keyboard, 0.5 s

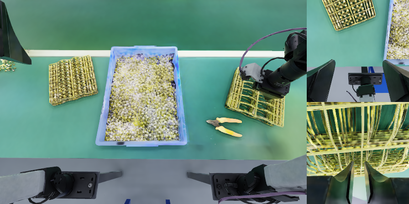R 450 487 260, 4 100 9, 44 -10 89, 18. L -338 239 226, 1 87 49, 100 -1 -2, 85. Camera 553, -1 90 43, 100 1 0

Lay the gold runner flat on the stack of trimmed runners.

R> a1 r78 s1 i12 l4 z27
